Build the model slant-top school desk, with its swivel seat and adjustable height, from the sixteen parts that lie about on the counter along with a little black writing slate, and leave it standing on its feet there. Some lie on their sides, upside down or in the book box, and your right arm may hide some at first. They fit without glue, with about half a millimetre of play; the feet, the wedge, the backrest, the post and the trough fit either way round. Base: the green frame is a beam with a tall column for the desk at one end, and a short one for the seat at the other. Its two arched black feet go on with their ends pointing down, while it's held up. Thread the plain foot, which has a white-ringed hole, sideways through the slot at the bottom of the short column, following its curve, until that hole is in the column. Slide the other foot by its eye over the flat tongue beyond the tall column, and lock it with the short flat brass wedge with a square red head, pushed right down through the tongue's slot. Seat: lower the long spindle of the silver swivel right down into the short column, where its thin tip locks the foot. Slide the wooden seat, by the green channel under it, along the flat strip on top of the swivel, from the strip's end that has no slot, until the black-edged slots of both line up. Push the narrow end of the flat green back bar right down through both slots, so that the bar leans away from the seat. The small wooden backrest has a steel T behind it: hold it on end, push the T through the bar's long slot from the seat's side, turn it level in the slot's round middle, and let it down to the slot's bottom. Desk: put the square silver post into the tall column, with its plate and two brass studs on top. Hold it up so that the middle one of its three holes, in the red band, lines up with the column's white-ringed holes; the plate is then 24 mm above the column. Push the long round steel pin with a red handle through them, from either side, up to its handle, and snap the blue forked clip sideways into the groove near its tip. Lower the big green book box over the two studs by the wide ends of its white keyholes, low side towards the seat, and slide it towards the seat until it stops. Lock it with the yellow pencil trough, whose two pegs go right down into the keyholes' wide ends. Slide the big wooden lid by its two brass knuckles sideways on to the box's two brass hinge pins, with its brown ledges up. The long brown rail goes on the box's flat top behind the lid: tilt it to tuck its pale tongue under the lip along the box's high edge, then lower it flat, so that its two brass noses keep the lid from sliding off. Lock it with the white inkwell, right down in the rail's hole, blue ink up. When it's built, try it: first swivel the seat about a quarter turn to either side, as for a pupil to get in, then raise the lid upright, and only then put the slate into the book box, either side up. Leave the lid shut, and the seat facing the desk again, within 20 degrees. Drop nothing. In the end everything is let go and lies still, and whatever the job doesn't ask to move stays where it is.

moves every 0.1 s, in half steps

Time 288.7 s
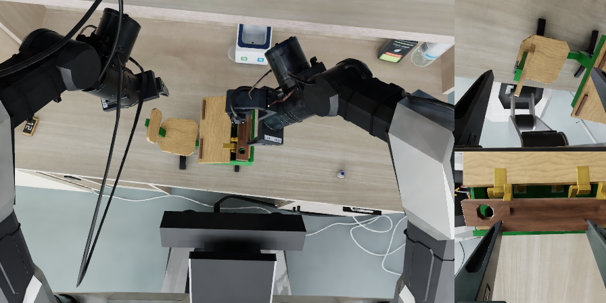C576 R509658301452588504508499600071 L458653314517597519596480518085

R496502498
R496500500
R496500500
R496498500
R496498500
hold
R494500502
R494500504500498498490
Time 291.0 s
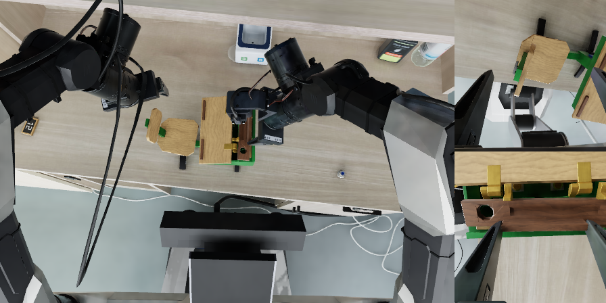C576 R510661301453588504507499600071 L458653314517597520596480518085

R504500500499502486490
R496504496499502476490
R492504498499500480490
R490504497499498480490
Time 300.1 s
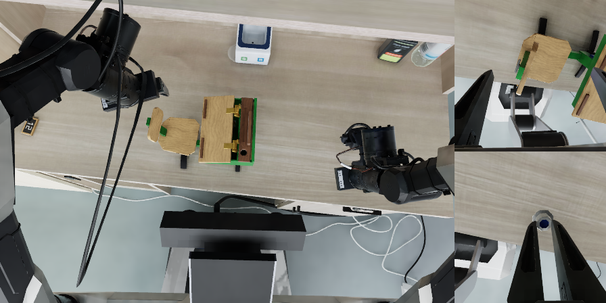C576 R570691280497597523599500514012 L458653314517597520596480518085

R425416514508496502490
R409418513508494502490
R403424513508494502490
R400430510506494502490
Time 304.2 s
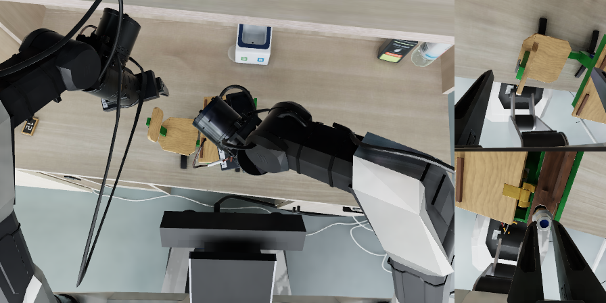C576 R507656288498596528598497517012 L458653314517597520596480518085

R498510500
R500514498
R502512500
R502514500
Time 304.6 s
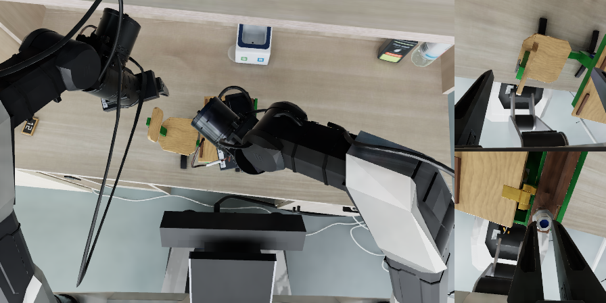C576 R507658288499596527599497517012 L458653314517597520596480518085

R502516500
R500512500
R500514500
R500514500
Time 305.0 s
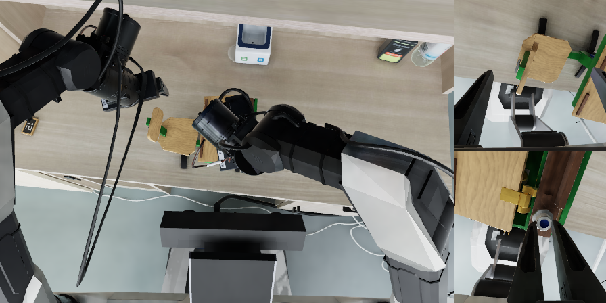C576 R507660288499596527599497517012 L458653314517597520596480518085

R502512498
R500506498
R500506500
R500504500
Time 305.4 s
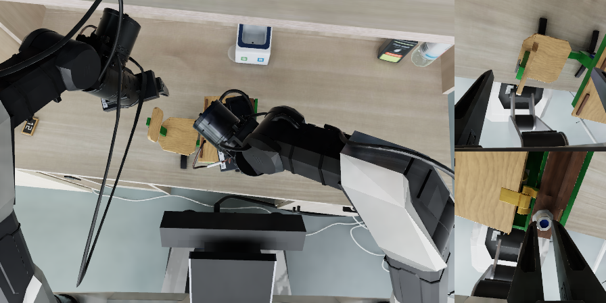C576 R507661288498596527599497517012 L458653314517597520596480518085

R500506500
R500506500
R500504500
R500504500
R500504500
R500504500
R500504500500498498516
R500504500500498498516
R500504498500500498513
R502494500
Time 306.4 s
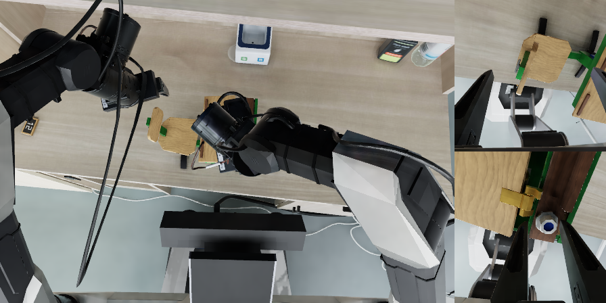C576 R506663287500597526598496517027 L458653314517597520596480518085

R502492500
R500492500
R500494500
R500482498 L500510498496510496460
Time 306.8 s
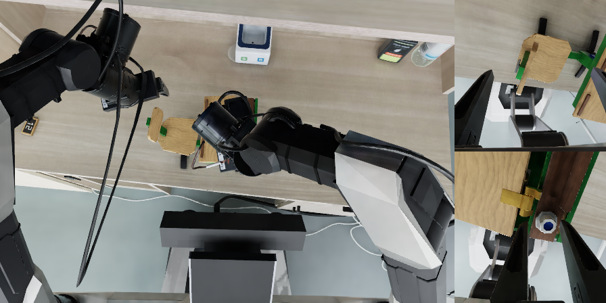C576 R507662288499596527598496517027 L458653314517597520596480518085

R500470496 L500520494492522494460
R500454498500502504500 L496532494486534493461
R498444496 L495544490482542493480
R529458514502510506500 L494542496484536493492
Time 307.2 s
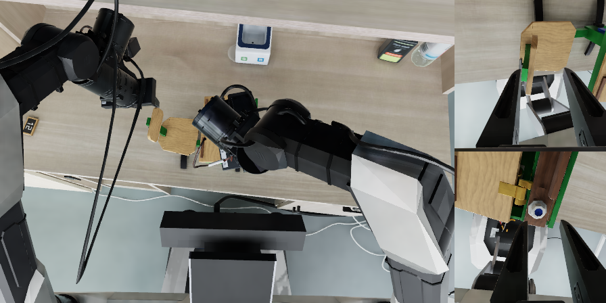C576 R508656287500597526599496516027 L459658312526596507597474496035

R556474531502518508500 L496536496486528495500
R587490547502524508500 L498522498492518496500
R597496555503528510500 L498514498494510498500
R587498547500526508500 L498506498496506498500
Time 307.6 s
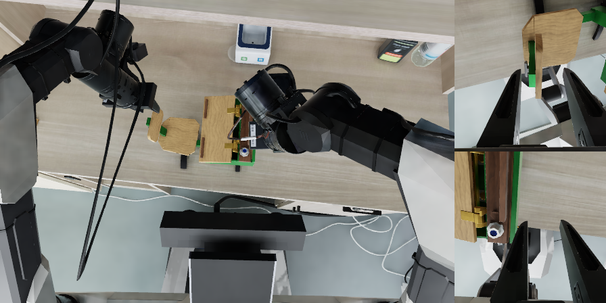C576 R521653294498596528600501503027 L458662311529596496594471483034

R572498538500520506500 L500504502
R541498522502512504500 L500506500
R523500511500506502500 L500504498
R508500504
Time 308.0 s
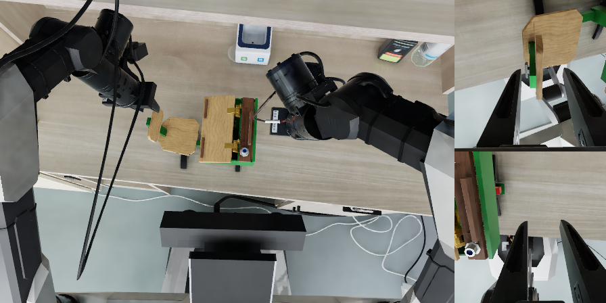C576 R530653299498596528600504493027 L458663311530595496594470482034

R504500502
hold
hold
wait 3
L504514498
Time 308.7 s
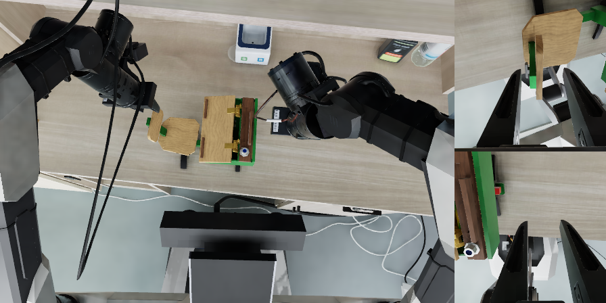C576 R531653300498596528600504493027 L458663312530595496594470482034

L510526495498500502500
L512538495
L516546495
L514540495
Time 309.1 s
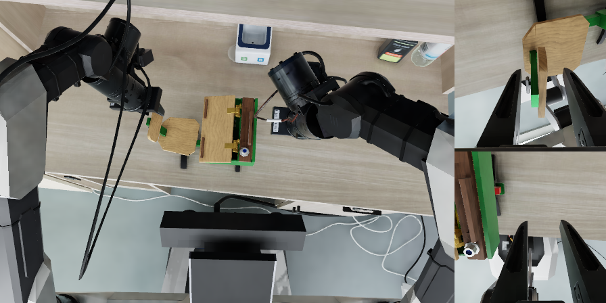C576 R531653300498596528600504493027 L459669312530595496594470483034

L512532495
L508518498
L506512498
L506506500
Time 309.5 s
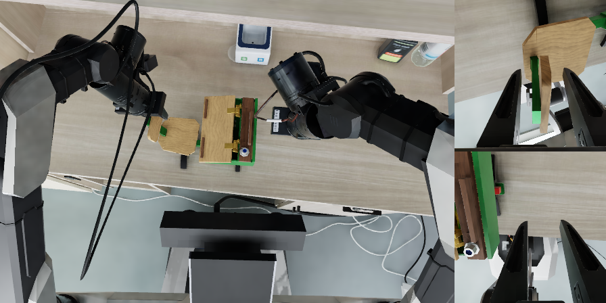C576 R531653300498596528600504493027 L461673311529595495594470483034

L506506500
L504504500500502500466
L504502500500500500466
L504500500500500500480
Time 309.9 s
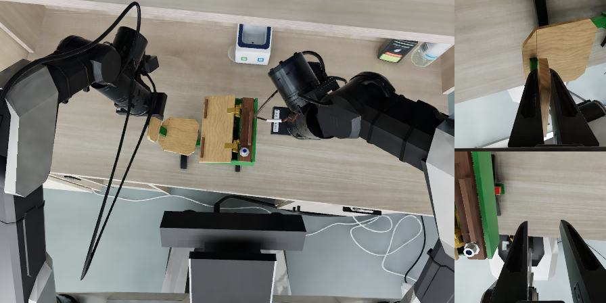C576 R531653300498596528600504493027 L461674311529595494594470483007

L504498500500500500495
L502500500500500500495
L502500498500500500495
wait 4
L498498496502486500495
L493498490502470500495
L491498478500454500495
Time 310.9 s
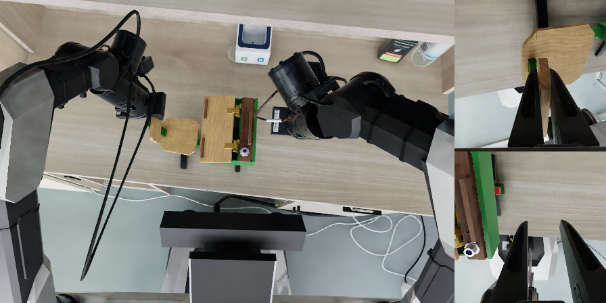C576 R531653300498596528600504493027 L461674310530595500595470498007

L490498470500444500495
L492498464500442500495
L496500462500442500495
L500500464500442500495
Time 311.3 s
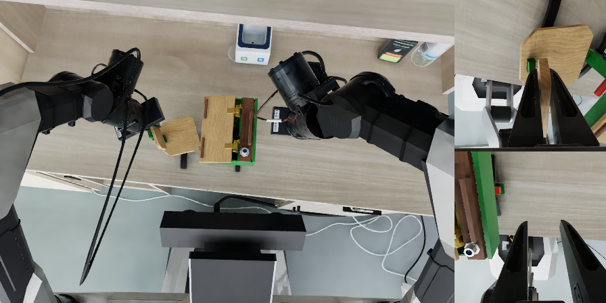C576 R531653300498596528600504493027 L459674306527596511589471535007

L504500464500444498495
L508500466500444498495
L508500466500442500495
L514500467500444500495
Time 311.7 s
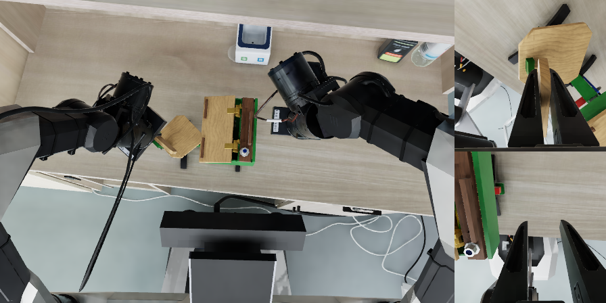C576 R531653300498596528600504493027 L460674299519596523561470574007

L518500469500444500495
L521500473500444500495
L523502475500444500495
L523502481500454500495
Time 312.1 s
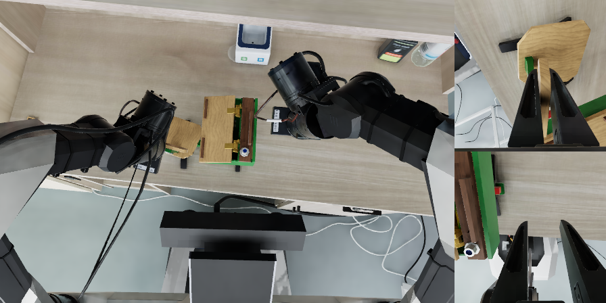C576 R531653300498596528600504493027 L463673295509595529528470591007

L521504485498464500495
L514502491498476500495
L508502496500488500495
L504502496500494502495
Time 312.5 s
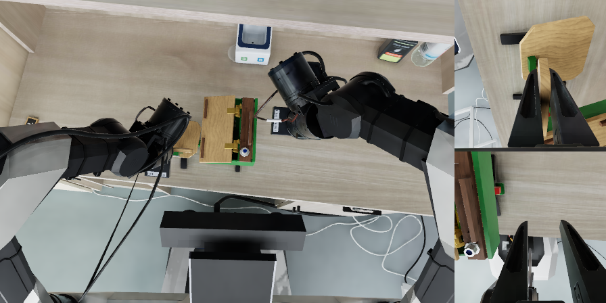C576 R531653300498596528600504493027 L465674293503596529509470595007

L502502498500494502495
L502502498
hold
hold
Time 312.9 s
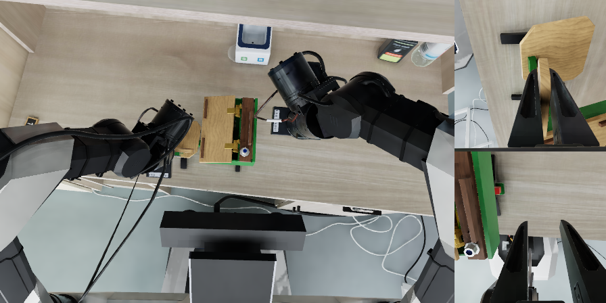C576 R531653300498596528600504493027 L466674293502595530508470595007

hold
L500502500498500500514
L500502500498500500507
hold
hold
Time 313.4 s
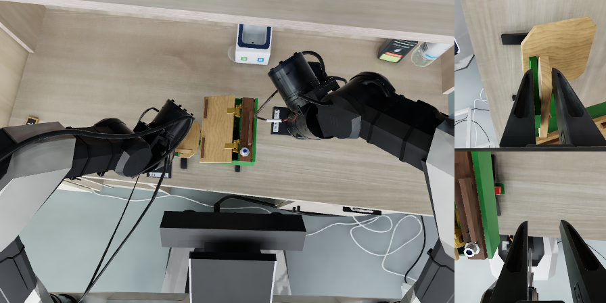C576 R531653300498596528600504493027 L466674292501596529508471595014

hold
hold
L500492498
L500484496
L500472494
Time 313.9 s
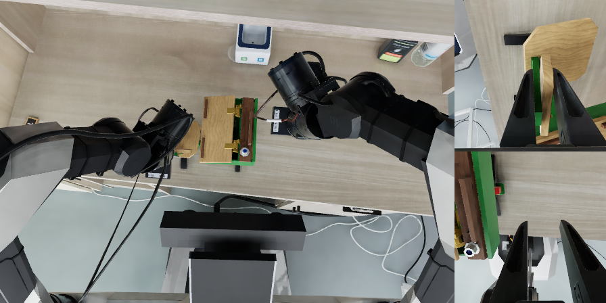C576 R531653300498596528600504493027 L465673292501596528508472596014

L502462494
L504460494
L504460494504500498500
L502462496
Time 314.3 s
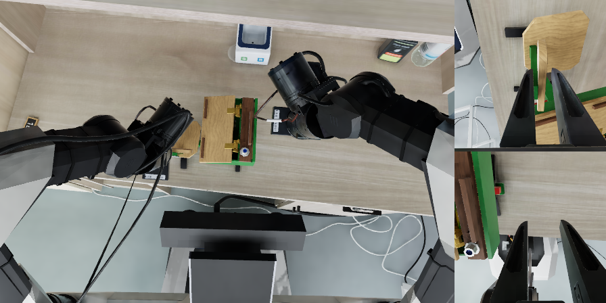C576 R531653300498596528600504493027 L465666290501596528508472596014

L502462498
L500462502
L502462502
L506438508510516491510
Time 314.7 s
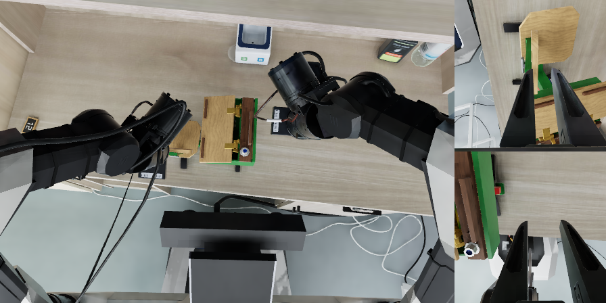C576 R531653300498596528600504493027 L466659290502596529510471595015

L511412511515534483510
L513424517523548473507
L513454521526554469500
L505490518527554472500
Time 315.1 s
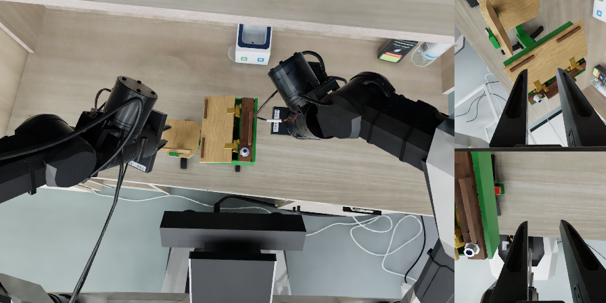C576 R531653300498596528600504493027 L470647293529588537533455583023

L503508516525554475500
L503512516525554473500
L501512518525554473500
L501512520525554475500
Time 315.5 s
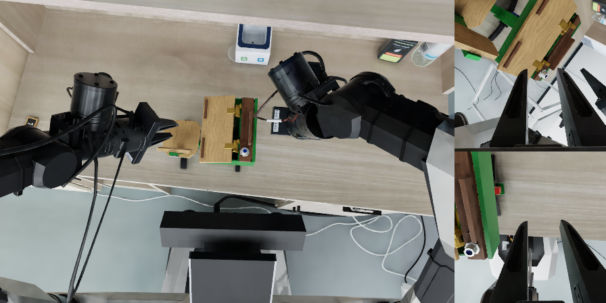C576 R531653300498596528600504493027 L473647296561572532551433553023

L503516520523554475500
L505524520521554475500
L505528522523554475500
L505554526523554475500
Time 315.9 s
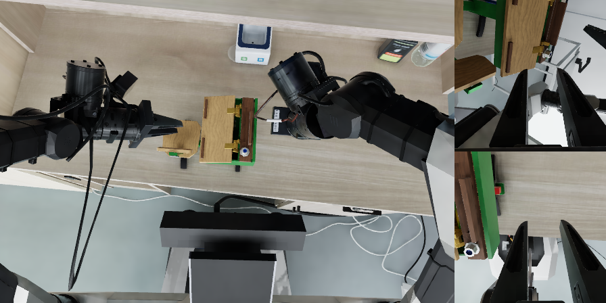C576 R531653300498596528600504493027 L476650298584554511552416516023

L505580524519552477500
L507584520507530488500
L511566517500512496500
L513530511
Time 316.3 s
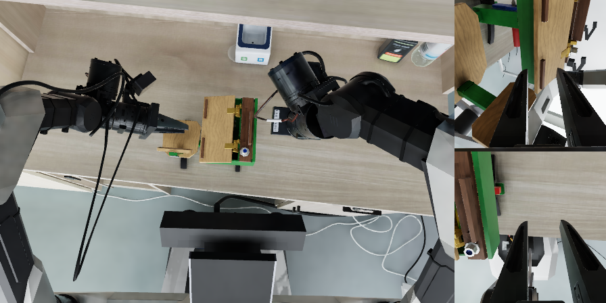C576 R531653300498596528600504493027 L477663301590544494544410497023

L515512511
L512504505
L512504505
L508504504
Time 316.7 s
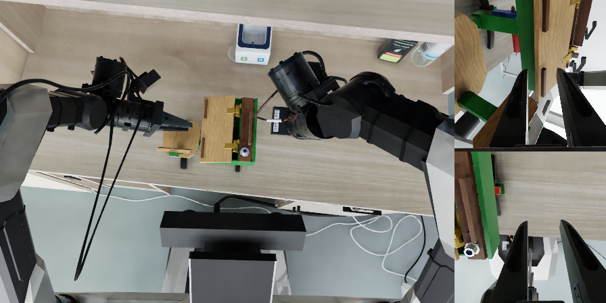C576 R531653300498596528600504493027 L479665302590543493543410496023

L506504504
L504502502
hold
hold
hold
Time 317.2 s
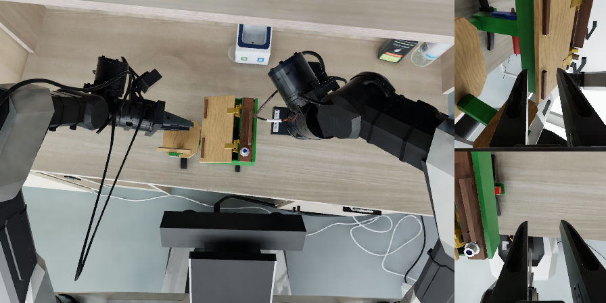C576 R531653300498596528600504493027 L480665303590543493543410496023

L512508499
L522514499
L534518494
L538518494498500500500
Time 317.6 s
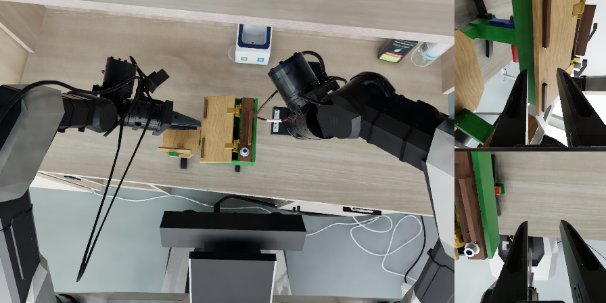C576 R531653300498596528600504493027 L484666304590543494543410495023

L532514494
L522512493
L508500496500502500493
L500490498500502500493
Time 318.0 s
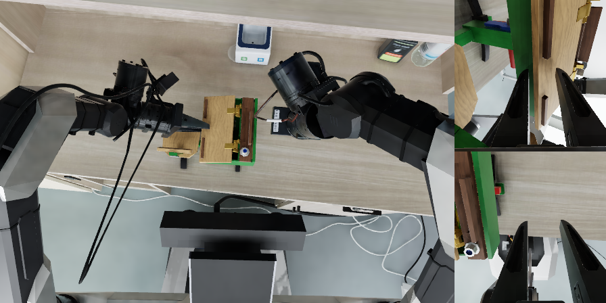C576 R531653300498596528600504493027 L488669302590543493543410496019

L498474500500500502493
L496460500
L502444502502500502495
L508440502502500502500
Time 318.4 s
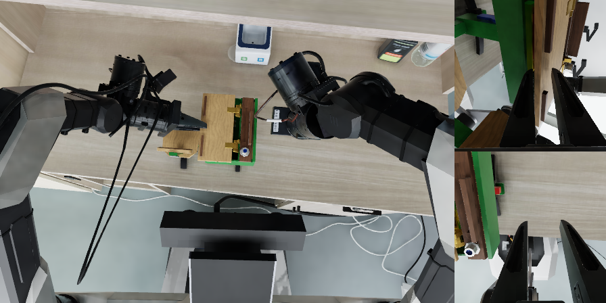C576 R531653300498596528600504493027 L488663302589545493545411497013

L518440501505500518500
L522444499506502534500
L534440498506504540500
L540444500506502542500
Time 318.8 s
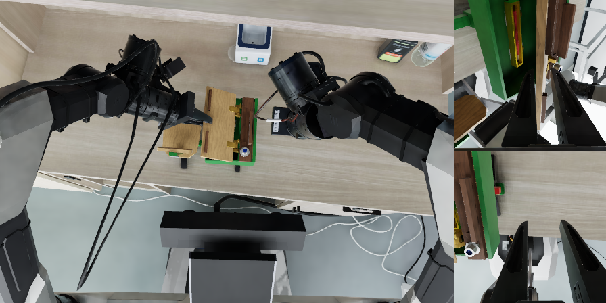C576 R531653300498596528600504493027 L491654302574567495567426496012

L548452497505502526500
L552460495503504512500
L552478495500502506507
L554488495500502502507
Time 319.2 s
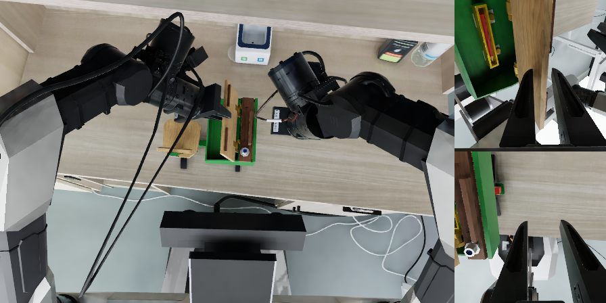C576 R531653300498596528600504493027 L501648301567574495574433494016

L544496496500502500511
L532502496500502500507
L518504497
L512504497
